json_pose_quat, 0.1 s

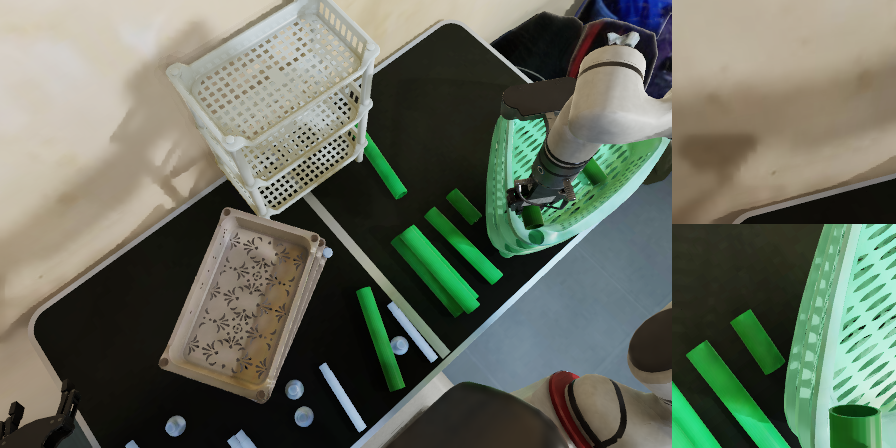R 192 -416 212, -10 -13 -99, -55 -82 16, 27. L 423 335 249, 79 -21 -58, -27 -96 -2, 63. Camera 190 5 908, 25 -21 -95, -64 -77 0
{"right": {"position": [0.192, -0.416, 0.212], "rotation": [0.078, 0.954, -0.288, -0.027], "gripper": 0.027}, "left": {"position": [0.423, 0.335, 0.249], "rotation": [0.054, 0.880, -0.124, 0.455], "gripper": 0.063}}

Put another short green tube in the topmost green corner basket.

{"right": {"position": [0.189, -0.451, 0.210], "rotation": [0.079, 0.952, -0.294, -0.026], "gripper": 0.000}}
